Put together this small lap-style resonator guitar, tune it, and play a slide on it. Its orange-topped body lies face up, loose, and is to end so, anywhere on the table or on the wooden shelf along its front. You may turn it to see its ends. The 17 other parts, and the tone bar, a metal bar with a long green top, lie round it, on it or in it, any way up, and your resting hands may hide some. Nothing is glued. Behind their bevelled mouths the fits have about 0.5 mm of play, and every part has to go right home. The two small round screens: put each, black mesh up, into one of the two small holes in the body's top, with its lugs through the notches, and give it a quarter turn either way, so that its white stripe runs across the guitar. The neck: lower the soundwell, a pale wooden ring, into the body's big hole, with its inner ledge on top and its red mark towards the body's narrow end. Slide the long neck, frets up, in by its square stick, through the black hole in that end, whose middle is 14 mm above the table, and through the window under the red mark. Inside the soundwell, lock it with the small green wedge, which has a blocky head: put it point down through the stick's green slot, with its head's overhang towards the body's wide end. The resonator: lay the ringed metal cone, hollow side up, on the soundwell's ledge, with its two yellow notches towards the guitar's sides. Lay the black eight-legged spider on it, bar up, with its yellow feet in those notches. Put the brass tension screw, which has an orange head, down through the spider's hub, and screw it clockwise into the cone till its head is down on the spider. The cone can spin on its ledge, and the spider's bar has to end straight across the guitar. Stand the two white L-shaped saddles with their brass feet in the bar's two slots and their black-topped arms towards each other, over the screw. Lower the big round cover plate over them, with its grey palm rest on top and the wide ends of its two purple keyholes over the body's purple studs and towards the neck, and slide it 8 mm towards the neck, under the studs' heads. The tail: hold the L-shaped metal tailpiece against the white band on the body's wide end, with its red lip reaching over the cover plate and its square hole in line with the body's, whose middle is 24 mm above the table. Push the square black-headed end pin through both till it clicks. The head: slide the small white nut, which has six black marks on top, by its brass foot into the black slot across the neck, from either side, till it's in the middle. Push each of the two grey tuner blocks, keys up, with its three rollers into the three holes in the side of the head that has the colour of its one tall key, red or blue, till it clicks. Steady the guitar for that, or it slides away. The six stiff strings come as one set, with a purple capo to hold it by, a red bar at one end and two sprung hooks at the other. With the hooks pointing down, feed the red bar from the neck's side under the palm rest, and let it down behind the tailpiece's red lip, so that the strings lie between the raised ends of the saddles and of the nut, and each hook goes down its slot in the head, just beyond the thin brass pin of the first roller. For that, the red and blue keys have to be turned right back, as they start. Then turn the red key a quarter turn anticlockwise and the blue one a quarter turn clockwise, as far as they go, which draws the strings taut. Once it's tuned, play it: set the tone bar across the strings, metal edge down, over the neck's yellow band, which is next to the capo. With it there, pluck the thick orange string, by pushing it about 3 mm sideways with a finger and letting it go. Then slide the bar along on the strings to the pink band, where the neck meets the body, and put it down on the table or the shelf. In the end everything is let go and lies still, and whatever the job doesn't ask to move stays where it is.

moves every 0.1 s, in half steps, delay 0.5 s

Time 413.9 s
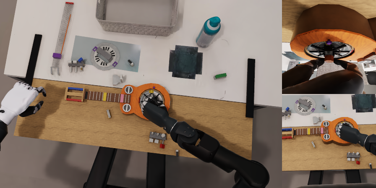C579 R511745290505569572400500507018e583697223 L414717285552585498545474585021e368716206

R500500500500500500517
R500500500500500500517
R500500500500500500513
R500500500500500500505
hold
hold
